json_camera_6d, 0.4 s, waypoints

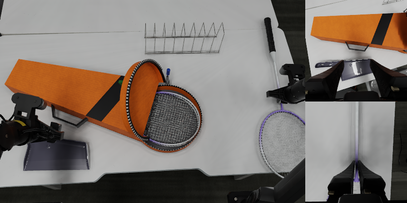R 473 -8 983, -2 23 97, 100 4 2, 8. L -310 69 772, 7 -7 100, 98 20 -6, 72. Camera 908, 2 -40 -92
{"right": {"position": [0.473, -0.008, 0.983], "rotation": [0.035, -0.973, 0.227, 0.999, 0.040, 0.016], "gripper": 0.008}, "left": {"position": [-0.310, 0.069, 0.772], "rotation": [0.191, -0.978, -0.080, 0.979, 0.196, -0.060], "gripper": 0.072}}

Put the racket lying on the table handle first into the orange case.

{"right": {"position": [0.474, -0.025, 0.885], "rotation": [0.033, -0.997, 0.075, 0.999, 0.035, 0.018], "gripper": 0.000}, "left": {"position": [-0.310, 0.069, 0.772], "rotation": [0.193, -0.978, -0.079, 0.978, 0.198, -0.060], "gripper": 0.072}}
